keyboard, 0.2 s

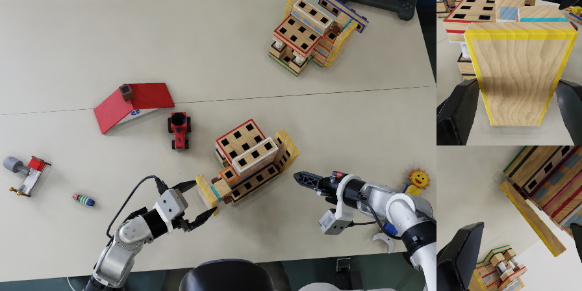R 193 833 202, -56 71 43, -80 -61 -3, 76. L -30 851 168, 81 28 51, 54 -4 -84, 63. Camera 950, 0 95 31, 100 0 0

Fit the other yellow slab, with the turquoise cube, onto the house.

L> d6 f1 w1 x14
